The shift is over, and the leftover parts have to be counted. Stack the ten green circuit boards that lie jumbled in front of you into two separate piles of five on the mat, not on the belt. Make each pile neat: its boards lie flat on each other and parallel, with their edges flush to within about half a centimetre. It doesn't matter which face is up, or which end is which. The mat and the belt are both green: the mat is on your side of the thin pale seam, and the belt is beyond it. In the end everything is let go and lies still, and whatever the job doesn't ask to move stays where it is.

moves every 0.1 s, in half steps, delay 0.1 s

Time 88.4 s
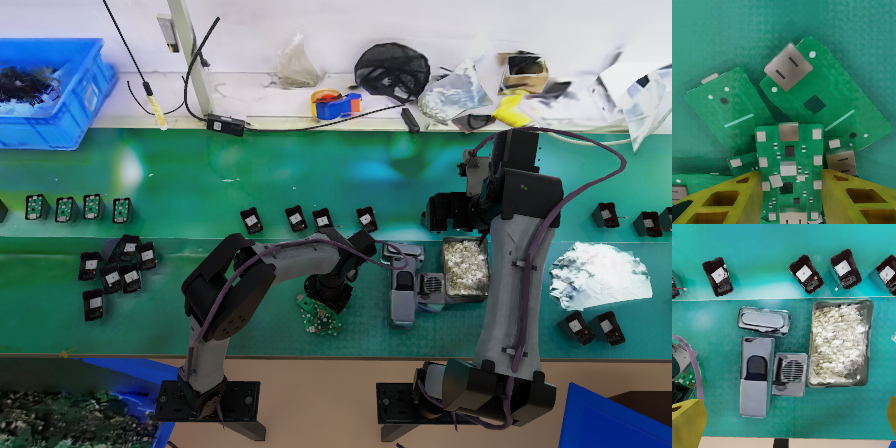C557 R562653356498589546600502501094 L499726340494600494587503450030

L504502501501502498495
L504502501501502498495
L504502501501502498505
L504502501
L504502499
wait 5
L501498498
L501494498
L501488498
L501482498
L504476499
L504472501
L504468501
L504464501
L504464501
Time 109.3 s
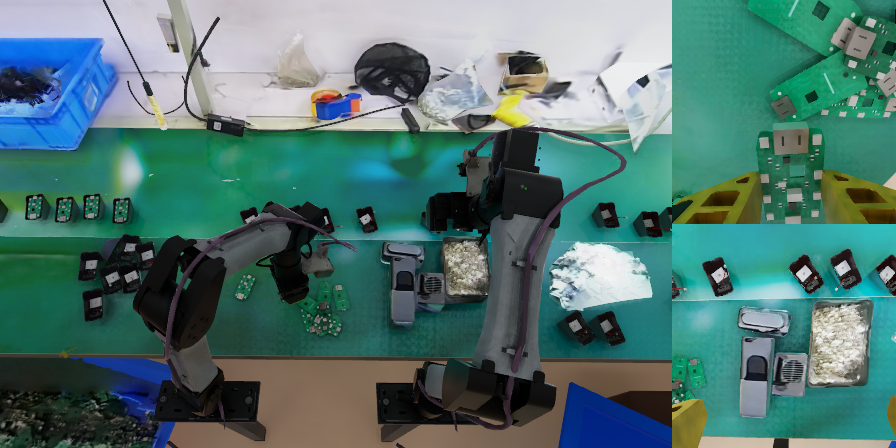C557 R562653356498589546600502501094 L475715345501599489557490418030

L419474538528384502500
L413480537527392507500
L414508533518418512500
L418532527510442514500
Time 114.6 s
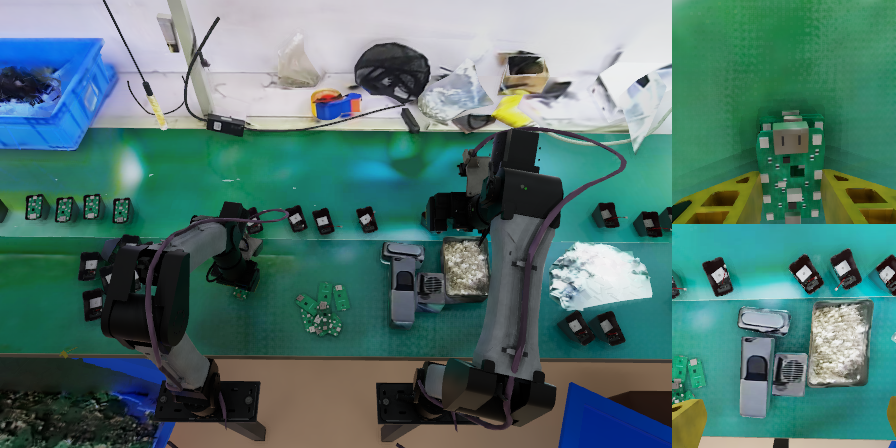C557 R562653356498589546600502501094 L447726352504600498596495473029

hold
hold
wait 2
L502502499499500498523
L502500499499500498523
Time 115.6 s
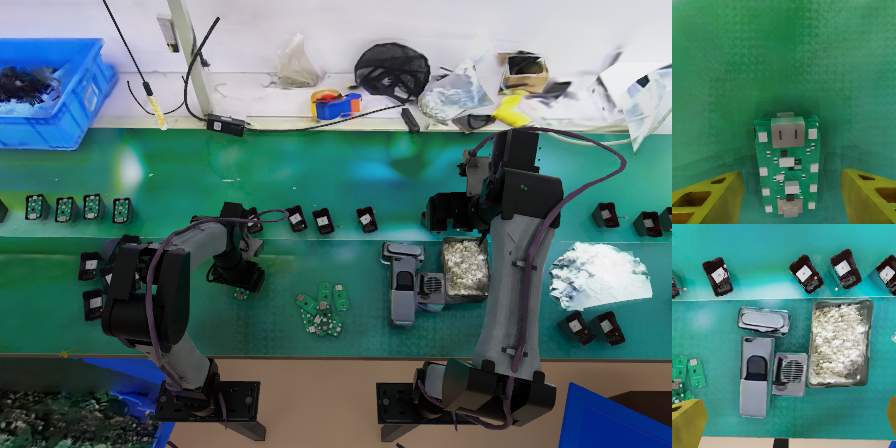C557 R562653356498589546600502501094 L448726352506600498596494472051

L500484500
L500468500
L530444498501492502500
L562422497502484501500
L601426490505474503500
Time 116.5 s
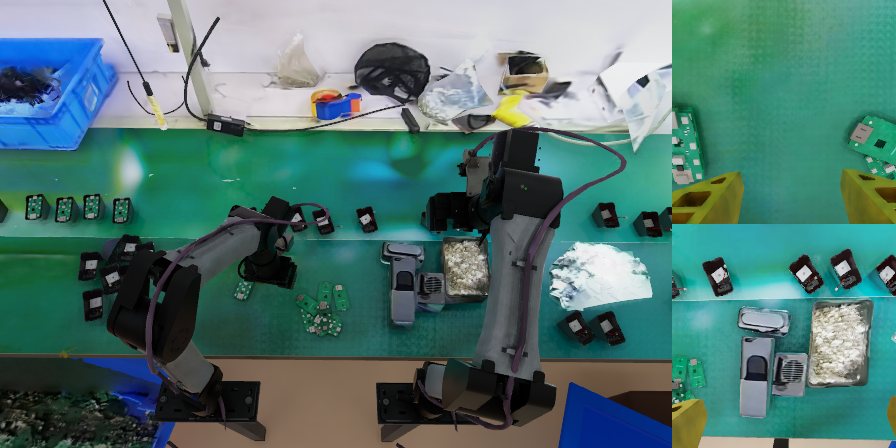C557 R562653356498589546600502501094 L474715349506600499598494484051

L618484489504436513500
L618488489506440513500
L616490490507444510500
L607500490503456503500
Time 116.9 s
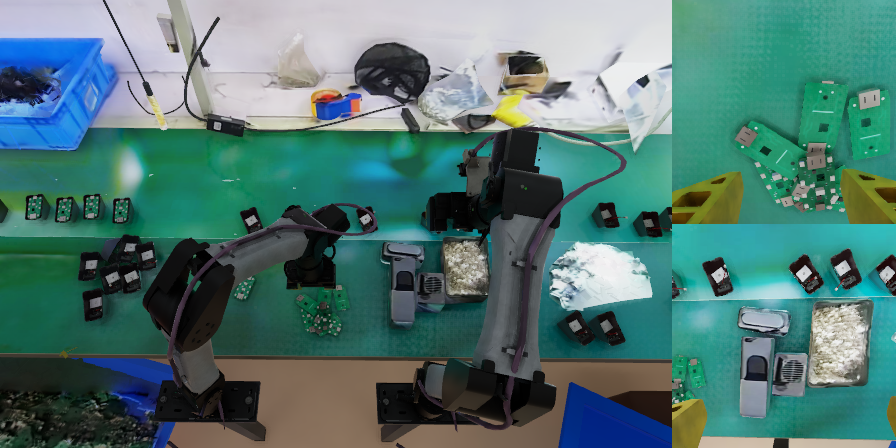C557 R562653356498589546600502501094 L493714347503600500600497503051

L601508488501466498500
L575508493501476496500
L559504496503484495500
L520508496500488500500
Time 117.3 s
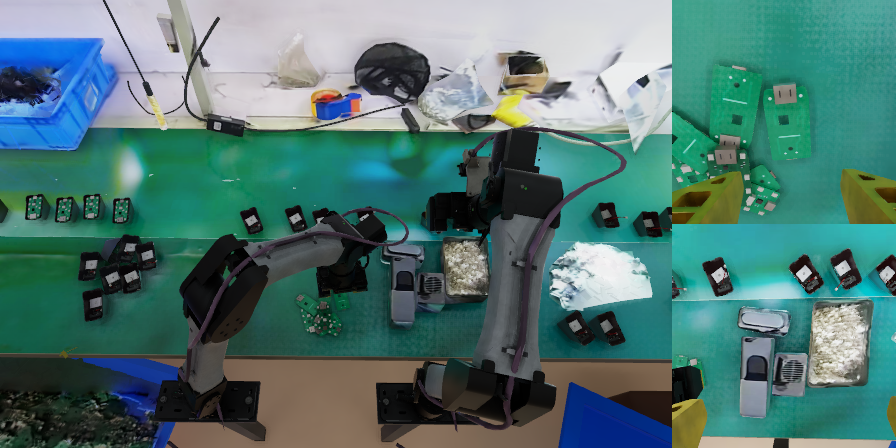C557 R562653356498589546600502501094 L508717345503600500599497516051

L487516498498488507500
L480514497498490507500
L482514495498494507500
L487510498500494506500
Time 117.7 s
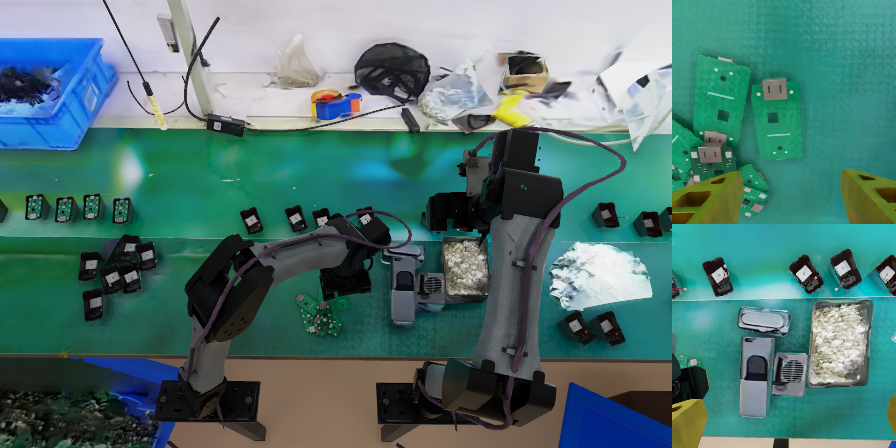C557 R562653356498589546600502501094 L509718344503600499598497519051

L492506500501496504500
L492504500501496504500
L492504500
L492504500501496504500
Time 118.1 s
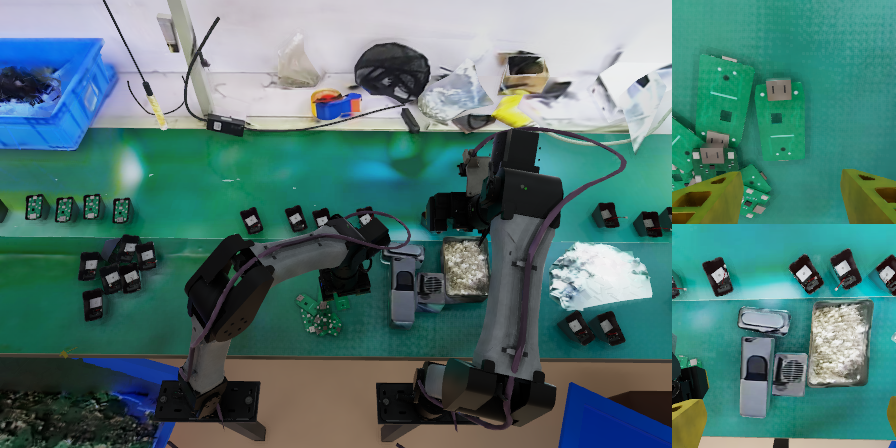C557 R562653356498589546600502501094 L509718344503600499598498520051

L492504500501496504500
L492504500501496504500
L491504498499496504500
L491504498499496504500
L492504500
L492504500
L491504498
L493504498
L493504498
L493504498
L493504498
L493504498
L493502498
L493502498
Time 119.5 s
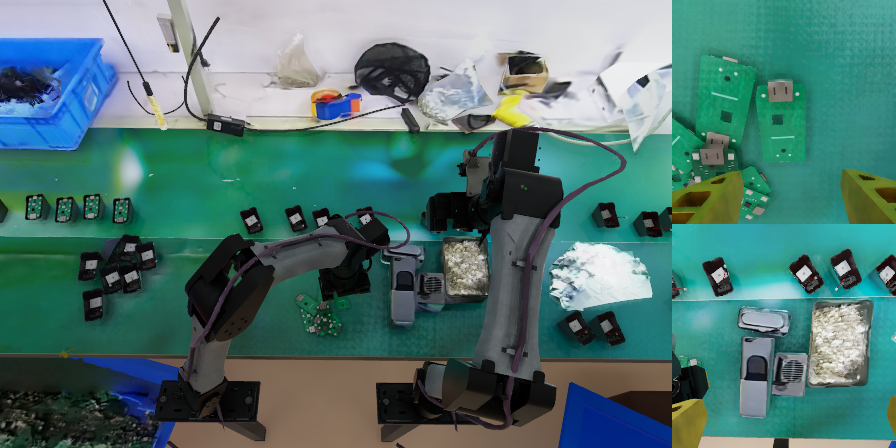C557 R562653356498589546600502501094 L509719344502600499598498521051

L493500498
L493502498
L493502498
L493500498
L494510500
L494520500
L494530500
L499534502
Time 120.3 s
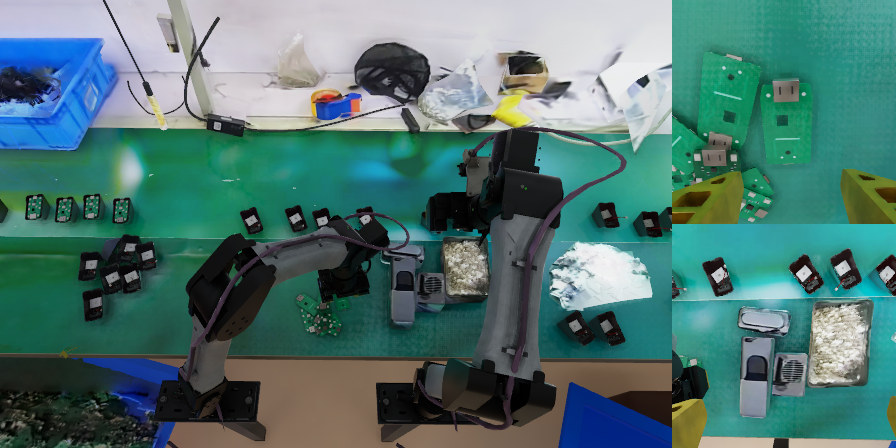C557 R562653356498589546600502501094 L508721343501600498598500521051

L502530506
L505524509
L505518509
L505516509
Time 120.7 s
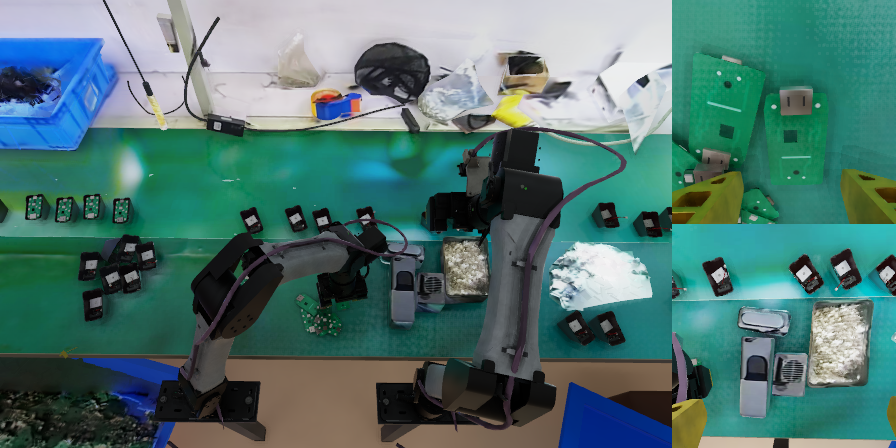C557 R562653356498589546600502501094 L507726343500600497598500521051

L504514507504500499491
L502512506504500499491
L502510506504500499495
L502508506
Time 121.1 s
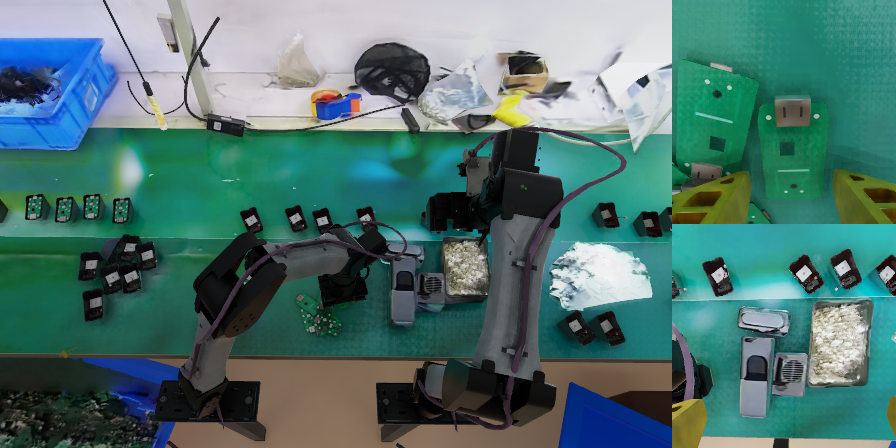C557 R562653356498589546600502501094 L507727343501600498598500522043

L504504505
L502502506
L501502504
L499502504
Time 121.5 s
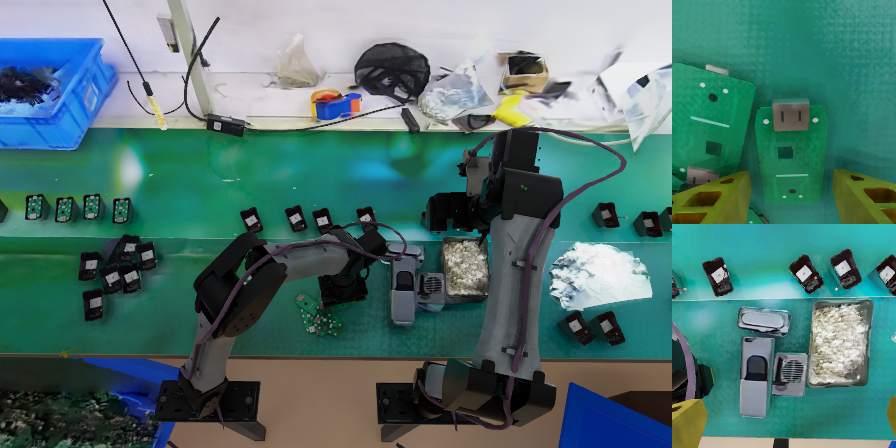C557 R562653356498589546600502501094 L508728344501600498598499522043

L499502504
hold
L499502504
hold
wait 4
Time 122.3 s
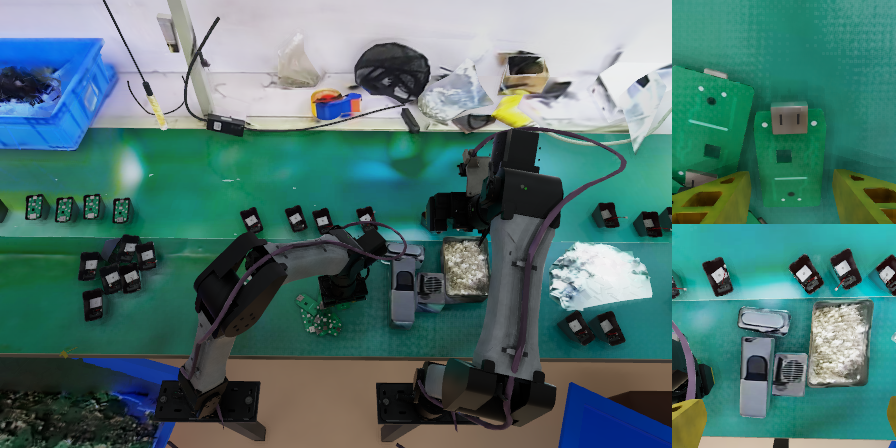C557 R562653356498589546600502501094 L508728344501600499598499522043

hold
L500502500
L500502500501500502481
L498502501501500502481
L500502500500500500490
L502502499500500500495
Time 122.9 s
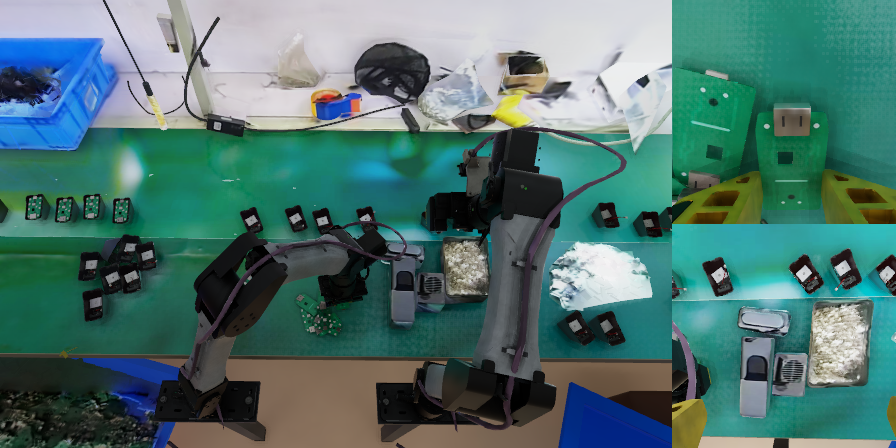C557 R562653356498589546600502501094 L507728344501600499598500522030

L502502499500500500495
L502502499500500500495
L502490499500500500505
L502478499
L496448501500504500500
L490418501500510500500
L450404506501520498500
L411400509503530495500
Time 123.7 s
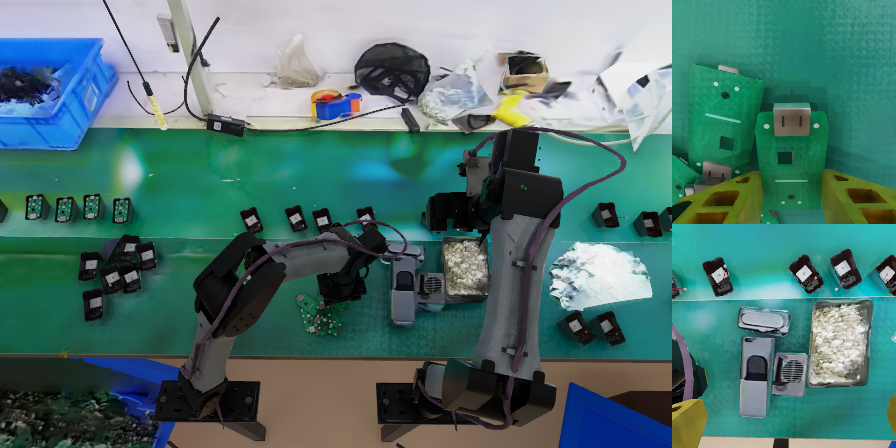C557 R562653356498589546600502501094 L505724344499600498598502519029

L374422509501540496500
L357450501498550499500
L356470499496556501500
L359470501500562500500
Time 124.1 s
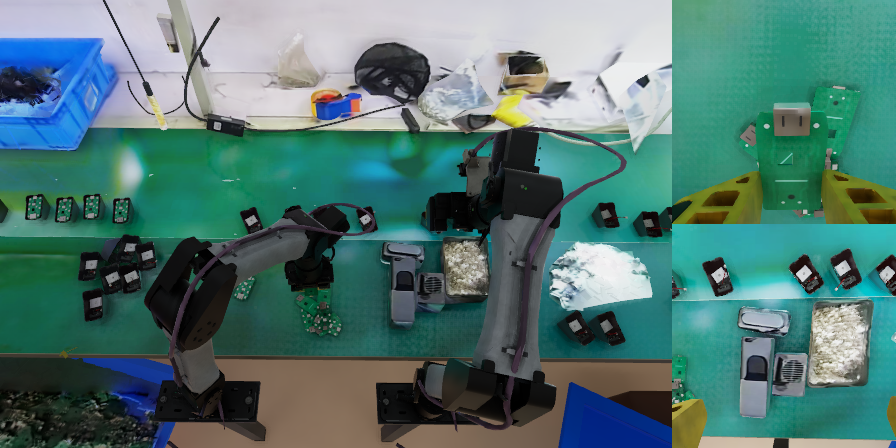C557 R562653356498589546600502501094 L486716347500600499600500508029

L367470507504560499500
L372472509508560500500
L394488509509550502500
L415502508509542502500
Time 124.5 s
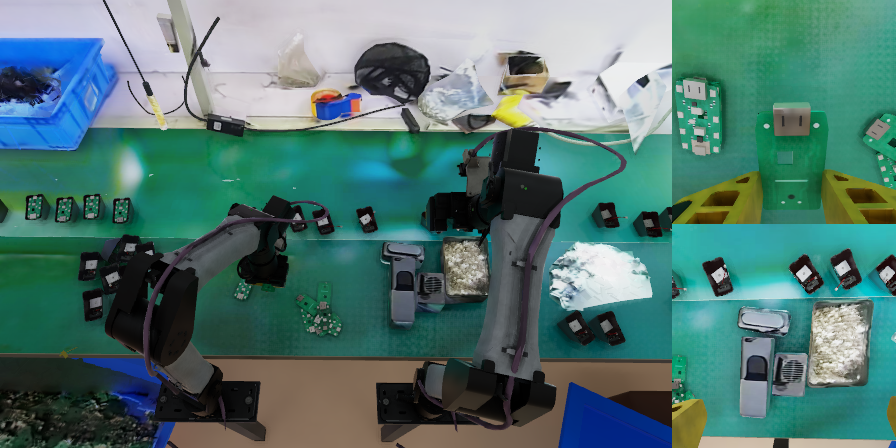C557 R562653356498589546600502501094 L462714349498600499599502488029

L455518502501532498500
L484528501497522490500
L504516505499516490500
L512508505499512490500
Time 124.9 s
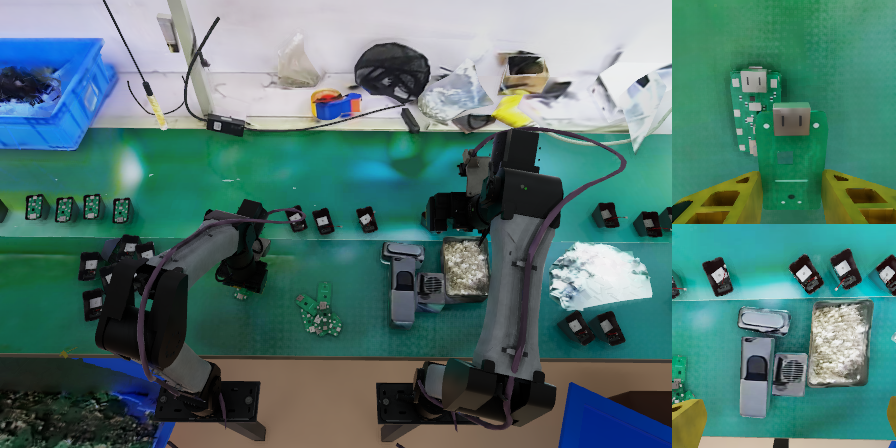C557 R562653356498589546600502501094 L452718347496600497597503476029

L516498506501508489500
L516494506504506491500
L514494504504504491500
L514494504502504491500
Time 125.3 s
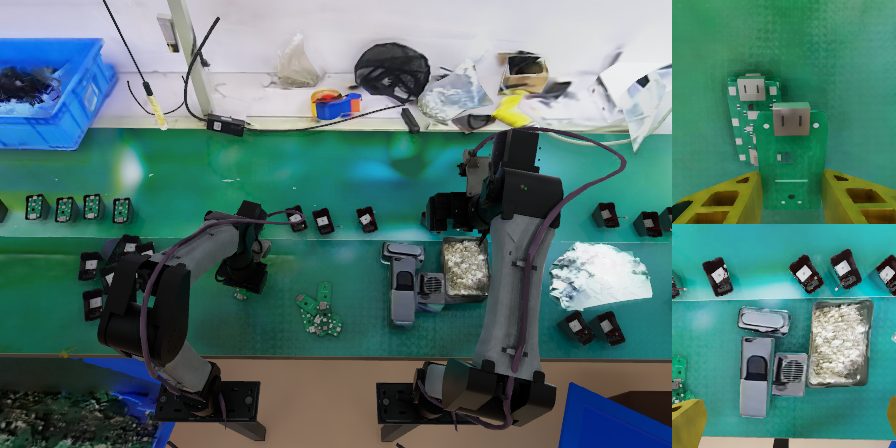C557 R562653356498589546600502501094 L452719348497600496596502473029

L513494502502502491500
L513494501502502491500
L513494502502502491500
L513494501502502491500
L513492501502502491500
L513492501502502491500
L513492501502502491500
L513492502502502491500
L513492502502502491500
L511492503502502493500
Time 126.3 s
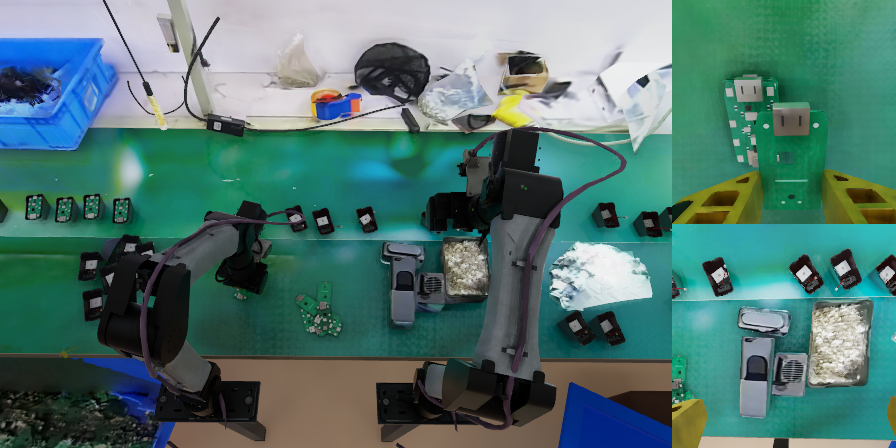C557 R562653356498589546600502501094 L452719348497600496596501473029

L509492504502502493500
L509492504503502495500
L509492504503502495500
L509492504503502495500
L509492504503502495500
L509492504503502495500
L507492504
L507492504
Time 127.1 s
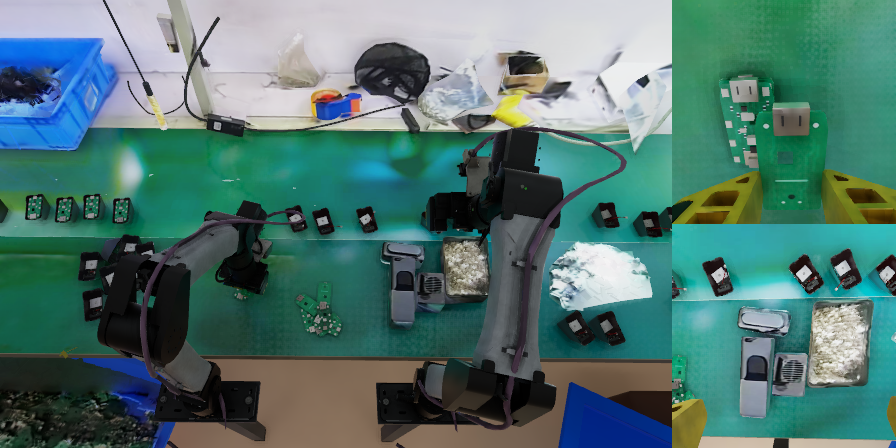C557 R562653356498589546600502501094 L453719348499600496596500473029

L505492505
L504492505
L504494505
L492496509
L482500511
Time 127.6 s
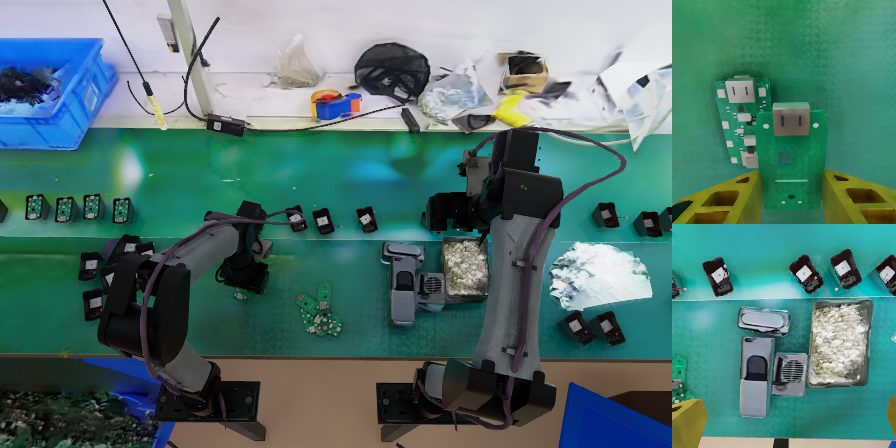C557 R562653356498589546600502501094 L453719347499600496596499472029

L469512515504498499500
L461522515
L472532510
L483538507
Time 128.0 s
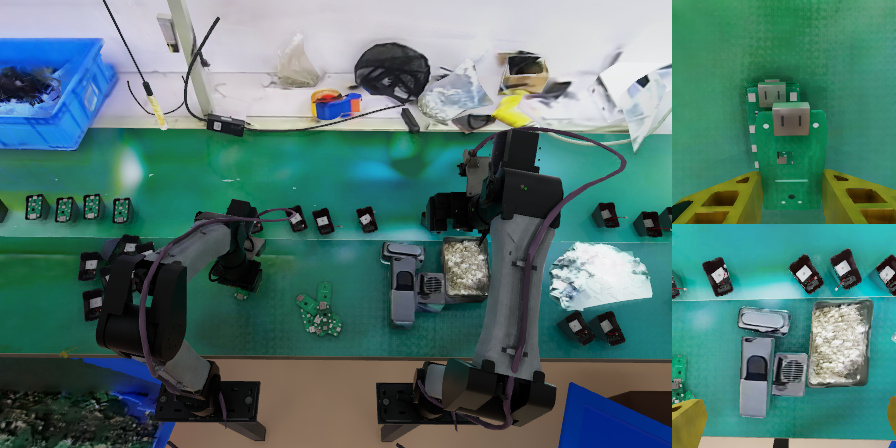C557 R562653356498589546600502501094 L448721349500600497597499475029

L495534504
L497526503
L497516503
L497510503
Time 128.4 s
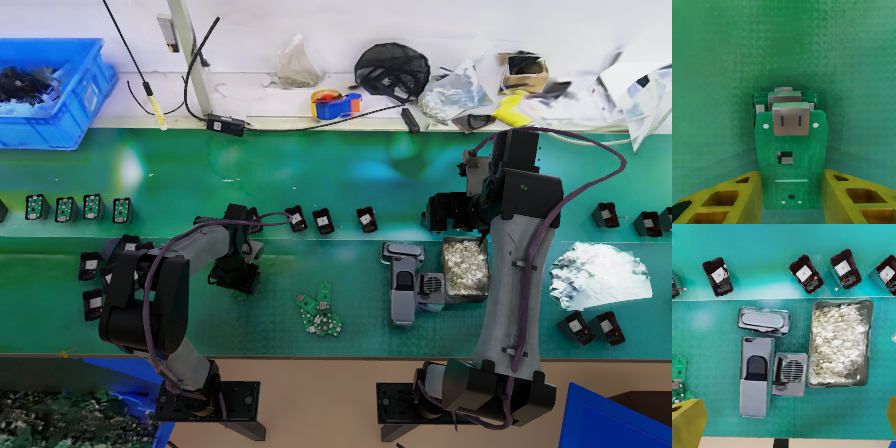C557 R562653356498589546600502501094 L447724350500600497596499473029

L498508501
L498508499
L497508497
L497508497
L497508497
L497508497
L497508497
L497506497
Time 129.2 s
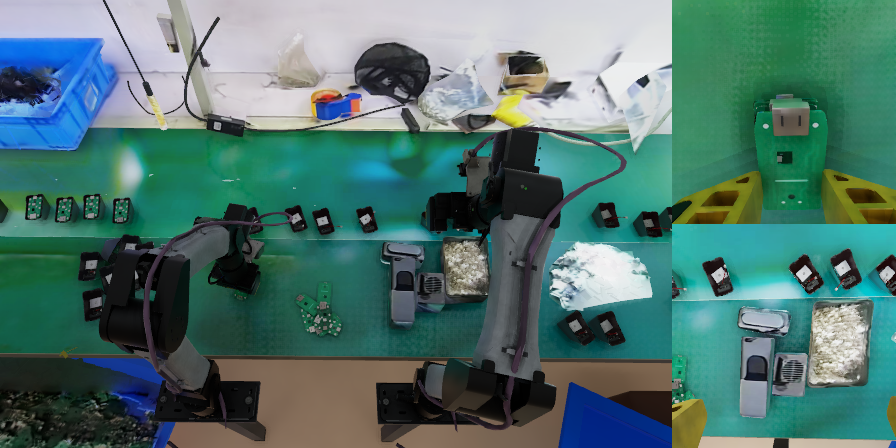C557 R562653356498589546600502501094 L447725350500600498596499473029

L497504497
hold
hold
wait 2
L500500500498500501523
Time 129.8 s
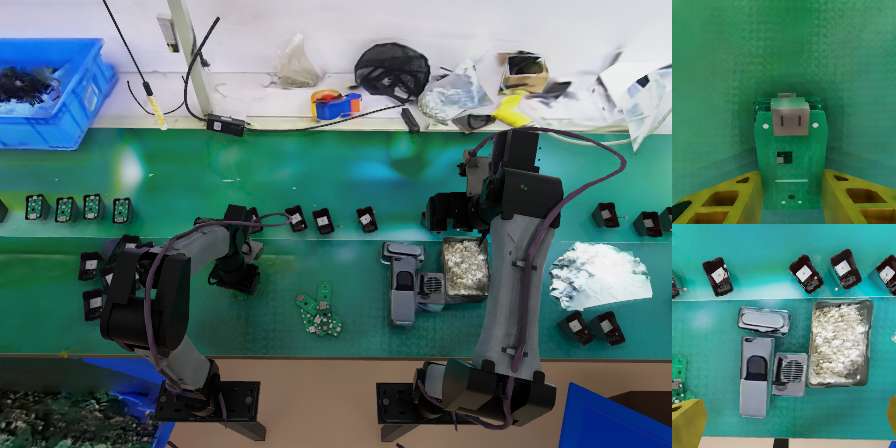C557 R562653356498589546600502501094 L447725350500600497596499473029

L500500500500500500523
L500500500500500500515
hold
hold
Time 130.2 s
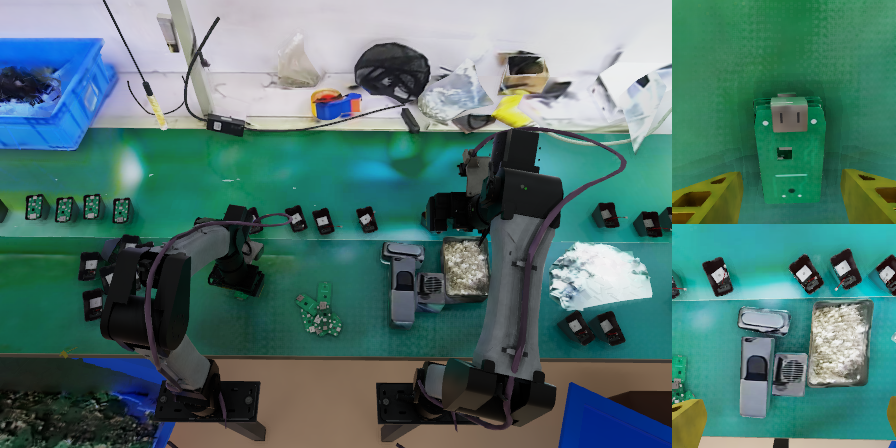C557 R562653356498589546600502501094 L447726350500600497596499473052

hold
L500480500
L500462500
L533438493500492500500
L565412488504484501500
L605420474505474505500
L626438460504464505500
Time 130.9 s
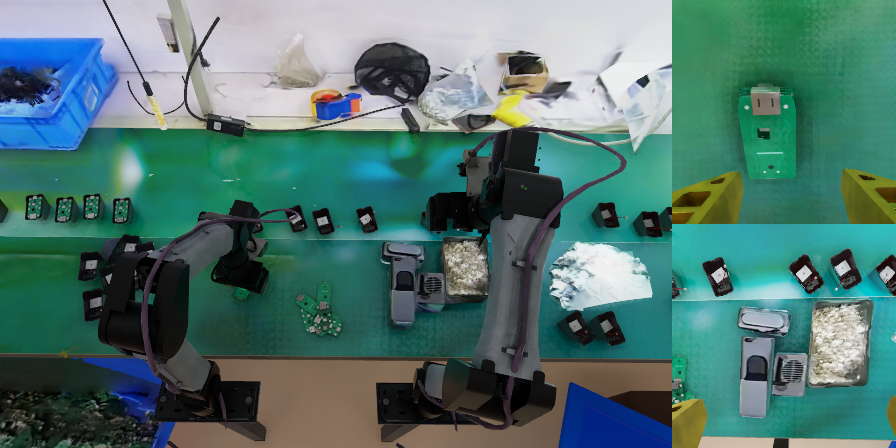C557 R562653356498589546600502501094 L453719349500600498597499474052

L628460451502452508500
L624468454503444512500
L627474464507442510500
L629482472509444510500
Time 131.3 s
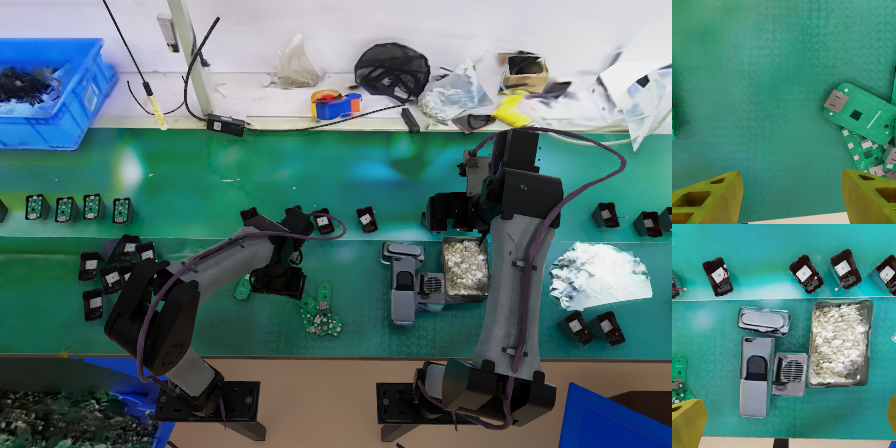C557 R562653356498589546600502501094 L476713341498600499599501486052

L618496470505452503500
L608506471501460498500
L578508482501472496500
L562506493502480493500
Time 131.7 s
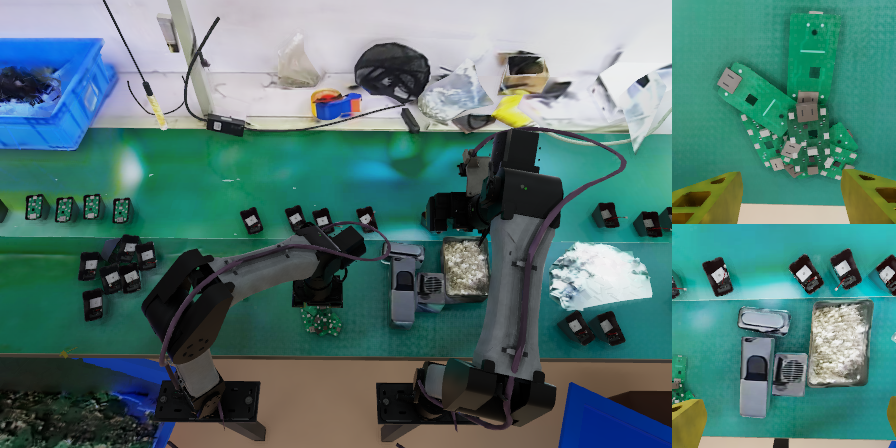C557 R562653356498589546600502501094 L495714336496600499600504502052

L524508495501484498500
L494514493497486503500
L488512493497490505500
L487512491497494505500
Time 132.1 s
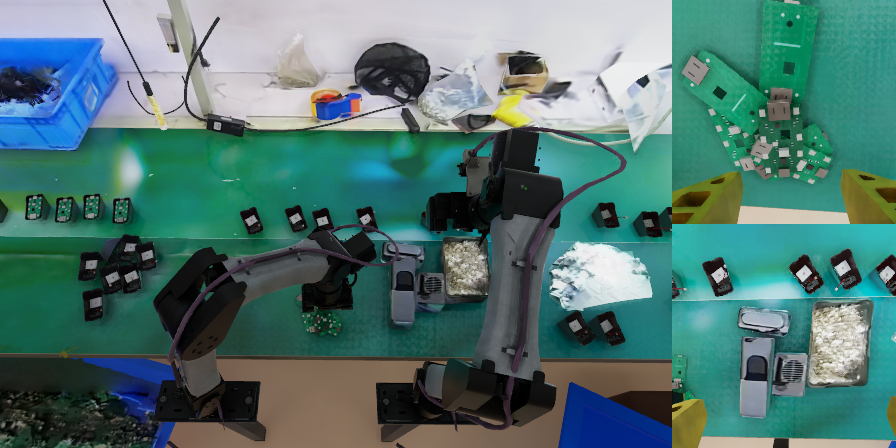C557 R562653356498589546600502501094 L498716335497600499600503509052

L495506495
L498502499
hold
hold
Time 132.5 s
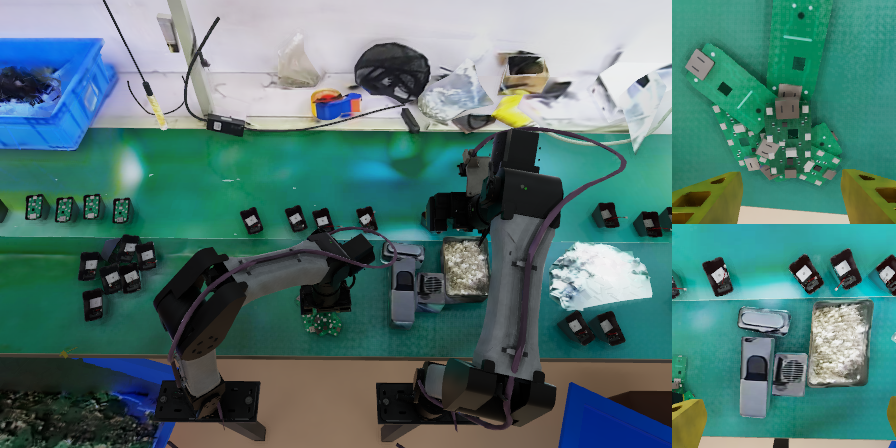C557 R562653356498589546600502501094 L497717334496600498599504510052

L498510499
L498520499
L498530499
L498536499
L500532500
L502528501
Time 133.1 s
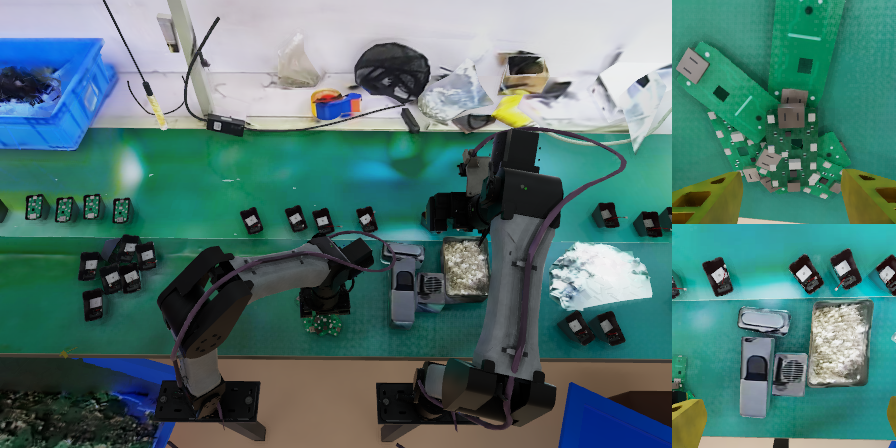C557 R562653356498589546600502501094 L497722334495600497599505510052

L503522503
L502520501
L501516502500498500491
L500514500501498502491
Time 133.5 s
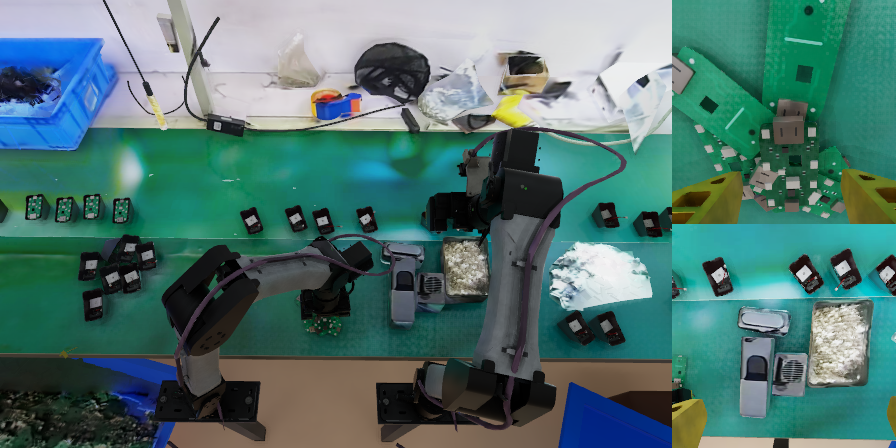C557 R562653356498589546600502501094 L497724334496600498599504510048

L500512500501498502495
L498512499
L498508499
L498506499
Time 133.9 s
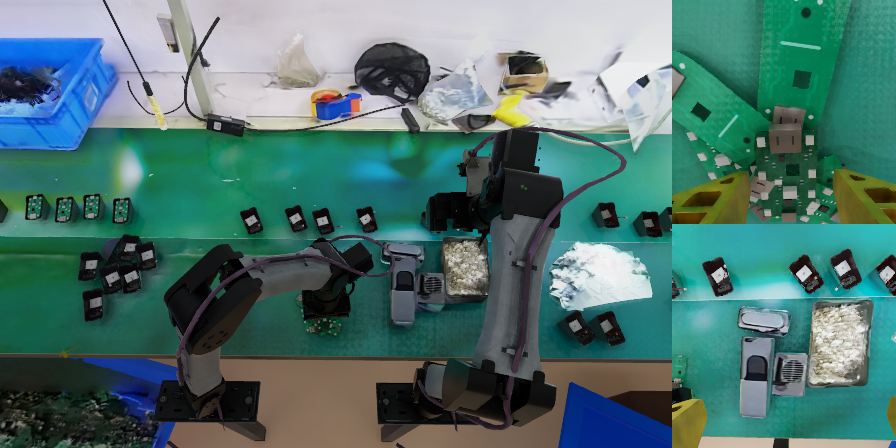C557 R562653356498589546600502501094 L497726334496600498599504510043

L498504499
L498504499
L498504499
L498504499
L498504499
L498504499
hold
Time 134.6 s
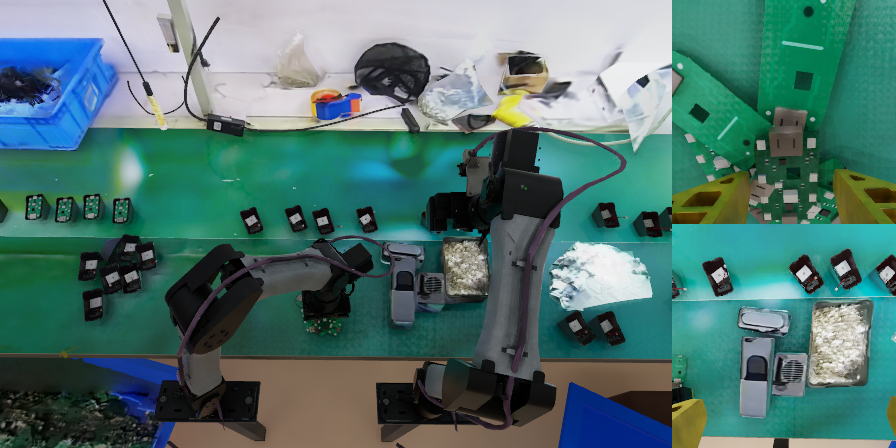C557 R562653356498589546600502501094 L497726334496600498599504511043

hold
hold
hold
L498500501500500500480
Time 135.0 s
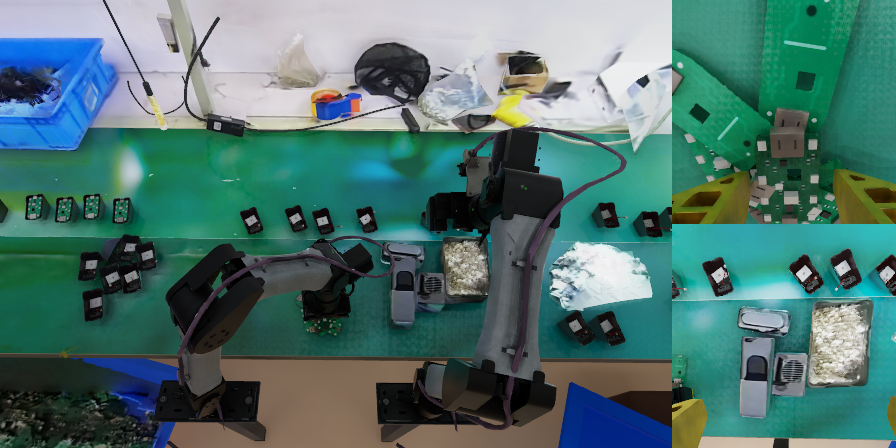C557 R562653356498589546600502501094 L497726334496600498599504512043

L498500501500500500480
L498500499500500500490
L499500498500500500495
L500498500500500500495
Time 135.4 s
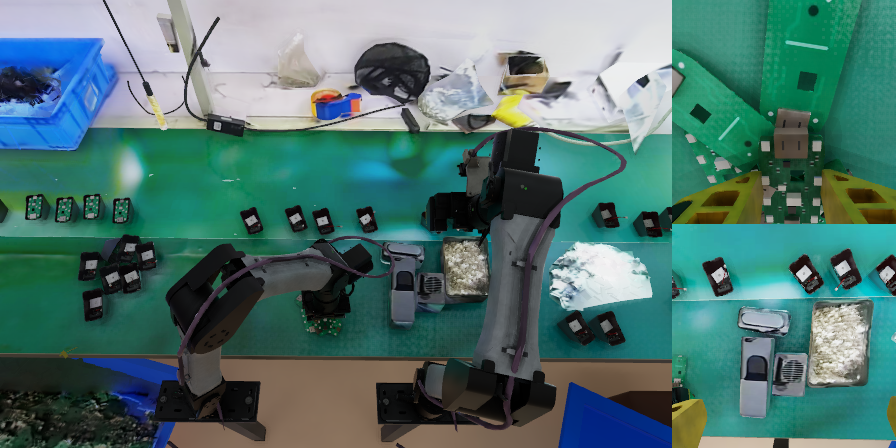C557 R562653356498589546600502501094 L497726334496600498599505512029

L500498500500500500495
L500486500500500500505
L500474500
L489444505500506500500
L477416508501510498500
L440408530503522495500
L403414546506532492500
L372438553504544493500
